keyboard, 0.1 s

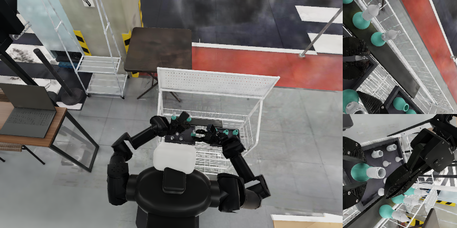R 184 1233 538, -70 59 40, 49 0 87, 37. L 152 1232 618, 53 70 47, 66 0 -75, 5. Camera 1335, 1 87 50, 100 -2 0

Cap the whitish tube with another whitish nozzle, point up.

R> a3 x37 L> a1 r16 i1 e1 l1 x5
